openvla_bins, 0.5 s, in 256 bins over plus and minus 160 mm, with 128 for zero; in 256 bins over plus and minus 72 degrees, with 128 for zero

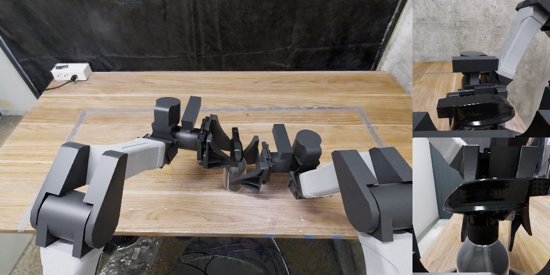R 72 99 695, -100 3 -1, -3 -74 67, 56. L 72 51 652, 98 14 -12, -18 69 -70, 45. Camera 634, -2 -68 -73

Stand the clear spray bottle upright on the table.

144 120 124 128 130 130 54 123 129 128 128 129 129 158
